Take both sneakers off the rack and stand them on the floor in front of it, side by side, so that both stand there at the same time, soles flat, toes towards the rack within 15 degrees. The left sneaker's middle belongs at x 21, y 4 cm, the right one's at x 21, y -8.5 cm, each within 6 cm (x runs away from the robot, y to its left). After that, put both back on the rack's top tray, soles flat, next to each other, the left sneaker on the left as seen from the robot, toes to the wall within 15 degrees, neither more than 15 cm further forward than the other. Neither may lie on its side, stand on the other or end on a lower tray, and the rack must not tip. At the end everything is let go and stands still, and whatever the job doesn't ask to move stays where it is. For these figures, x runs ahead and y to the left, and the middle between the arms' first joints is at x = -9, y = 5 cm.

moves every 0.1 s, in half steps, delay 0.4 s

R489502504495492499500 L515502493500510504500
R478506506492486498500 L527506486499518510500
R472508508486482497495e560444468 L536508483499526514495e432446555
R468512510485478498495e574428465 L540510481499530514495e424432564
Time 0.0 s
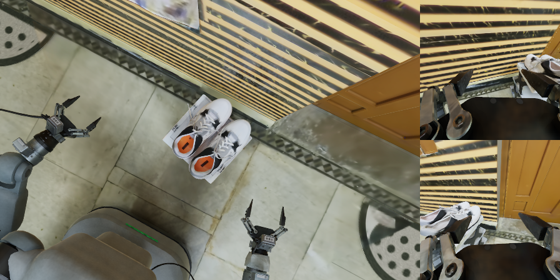C586 R545737218525527593597498475102e480743076 L400737299568527568571499430102e314747170

R462512511483474494492 L545516478500534519493
R460514510481472495495 L550518475498536520495
R458512511479470496493e589418493 L555514474498538520493e447418606
R459512513481470495495e597406498 L555514474498540520495e452402615
R458516511480470493493 L554518473499542522493
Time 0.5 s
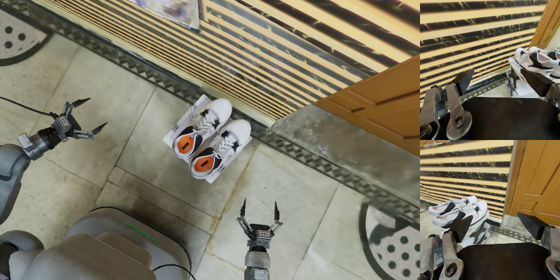C586 R537738221509537593600494493096e493732072 L410739293578536551552507415097e303735184

R456514512478470495495 L555516474499540522495
R457512514478470495493e587416532 L556512476501540521493
R457510514481470495495e585410540 L555512474501540521495e510332634
R456514512481470495493 L551514476499540522493e541264639
R456514512478470495495 L550518479500540523495
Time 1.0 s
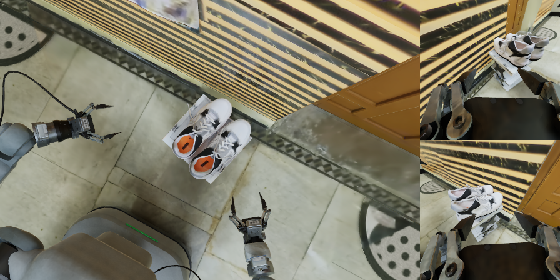C586 R525742224486553584597491522086e514714074 L424742286584551521517512402087e295710212

R457512514478470495493 L544524483501538525493
R457512514481470495500 L548526478501538525495
R459514513481470495493 L551520476500540523493
R456512512479470496500 L557514478501540521495
R459512513478470495494 L556512480500538519493
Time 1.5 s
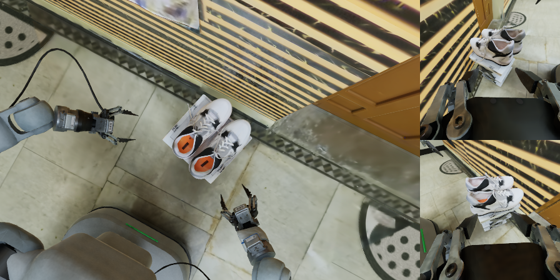C586 R512744228468568566587493549077e533694087 L439744278575565490478512403078e308667243

R459514513480470493500 L555510479500538519495
R463514513481474495494 L551510484500536519494
R467512511484476496500 L548508487500532516500
R474508511486480497495 L542506491501526513495e589500524
R476506510489482497500 L536506490500522512500
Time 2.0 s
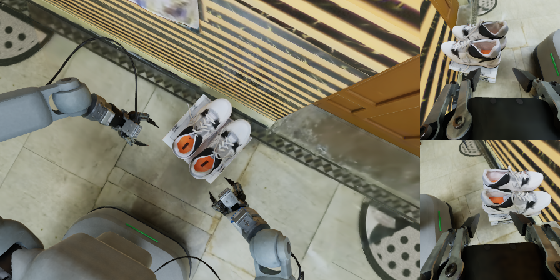C586 R500747231456579543570500571068e545675109 L452748270553578466443503418069e339646260

R478504511490484499500 L533506492501520509500
R479504508490486499500e494454564 L532504490501520509500
R490502506495492499500e493464539 L520502498500512504500
L508500502
L499500505
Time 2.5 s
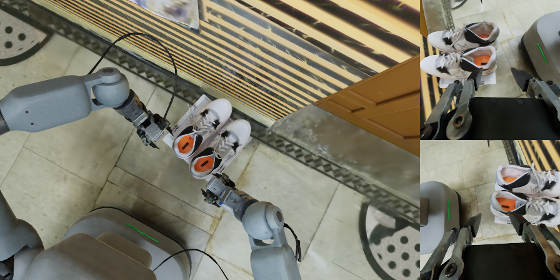C586 R493749233452585524556508582062e548662128 L461750266534583455425495434063e362644266

hold
hold
hold
hold
R498504504500494496500 L502506496503502501500
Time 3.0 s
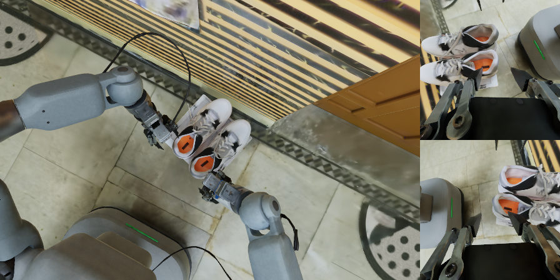C586 R491750233452585521553510584062e547657136 L464750265530584454422493438063e370644267

R493508509498488492500 L506510494505504501500
R489512513497482488500 L509512488511508503500
R489514516497480483500 L511514487513512502500
R485518518498478480493e475454575 L513516483514514503493
R484522519498476480493e469452581 L515520479515514502493
R484536516497482488494 L518534475513510502494
R482548513498490492500 L516546472507508500500
R483552506500496496500 L511548475
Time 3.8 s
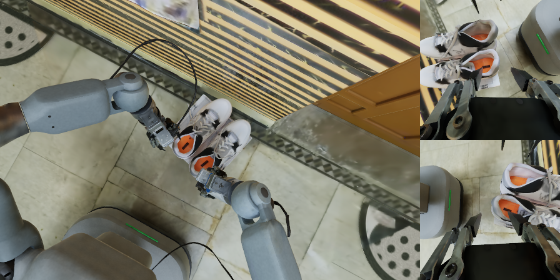C586 R488753236460591511540506591060e545652147 L465754264524588459417497444061e374643266

R483546503 L509544476
R486534499 L507534484
R487526498e493500523 L503526486
R493514500500498500460e492494514 L501514495501498502460
R499506498500500500460 L501506497501500502460e497510507
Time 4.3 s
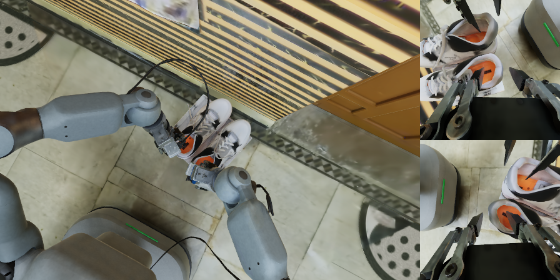C586 R485763239466594508533504594054e541648160 L470763258522591464414501449056e380644267

R500500500500500500460 L501502497500500500460e494510506
R500500500500500500475 L502500496497500499474
R500500500500500500477 L502498499500498500478
R500500500500500500477 L502500499500498500478
R500500500500500500477 L502500499500500500478
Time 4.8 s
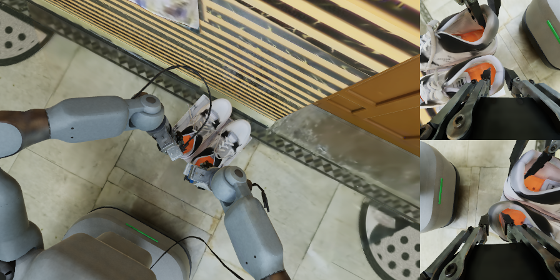C586 R483766239465594507532505595024e541649163 L470767257521591464414500449023e382646268

R500488500 L500486500
R502474499 L500474500
R503458501 L500456504
R504450500 L501448509
R501466502 L502464508
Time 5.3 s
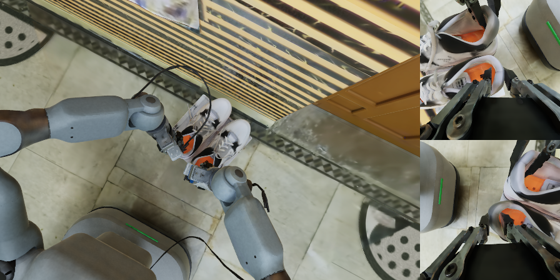C586 R483766239465594507532505595023e540648162 L469767256521591464414499448023e381646268

R499486503e493488497 L503484505
R498498501e495492503 L503494501
L503496501
R499498503 L503496501
R498496504 L503496501
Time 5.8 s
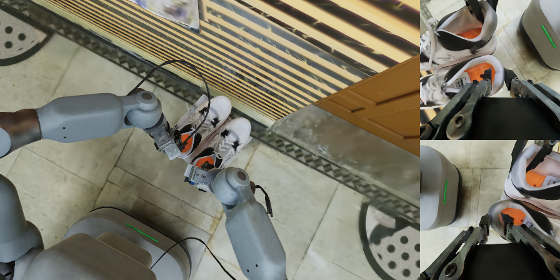C586 R484759238465594507532506594023e540645159 L469760257521591464414499449023e379643266

R498496504 L503496501
L501496502
hold
hold
hold
hold
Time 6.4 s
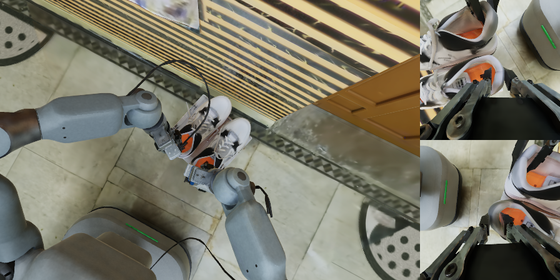C586 R484759238465594507532505594023e539644159 L469759257521591464414499448023e379643266

hold
R492490484495498503490 L490490480497498502490
R486478464491498508490 L480480463492498507490
R477466446487496510490 L468470442490498511490
R474462437484494512490 L464466433488496512490
R469454421479494515490 L455458417485496514490
R466448413477494516490 L447454408481496516490
R462444406475494517490e493478465 L443450401481494519490
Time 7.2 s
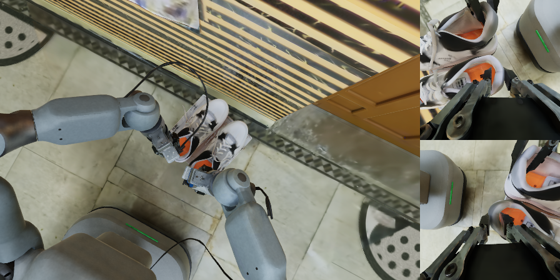C586 R481754233461592501530511595023e539643157 L466756251518590460416493447023e376640265

R461442404475492517490e490476468 L442450400481494519490
R463442403474492515490 L443448397480496517490e460490491
R460442403475492517490 L441448398480496517490e456496493
R459448396473492516490 L441454393480494517490
R457452393471490517490e489480481 L440462392480494517490
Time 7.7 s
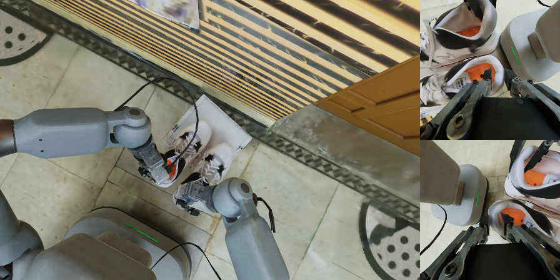C586 R471740211449584481521534592023e539640149 L453744228508584447422473444023e369635261

R462502406474490515490e492488507 L445514405482496513490
R472552419480492510490 L454562420487496510490
R484598446487494505490 L469600449494496506490
R491614470494496501490 L481614472
R499624487497498499490 L491620489502498499490
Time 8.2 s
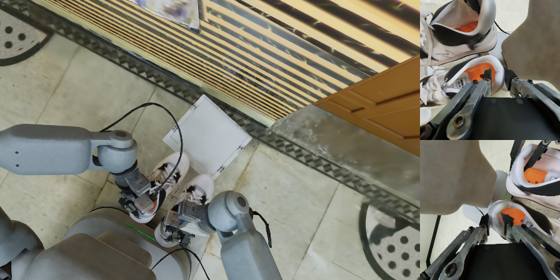C586 R461729187440569460507554584023e538638146 L440735204502575434430454446023e363634260

R498622489500498500490 L494616490
R499624491 L494614490502500499490
R501624490499500498490 L495616491503500498490
R503626489 L496616493502498499490
R502626492499498498490 L496616493502498499490
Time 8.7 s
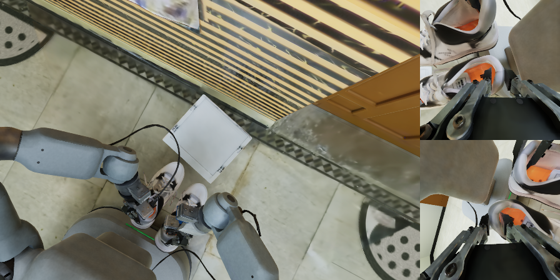C586 R459758181442568456504556583023e540647159 L437762197503575434431454444023e370646268

R501628490502498496490 L496622493505498497490
R501626490506500494490e504590537 L495624491507498496490e527600519
R499626487513500490490e507584519 L492626486510498494490e521604515
R497626488520500486490 L492628484515498491490
R493616485526500485490 L488624479519500489490
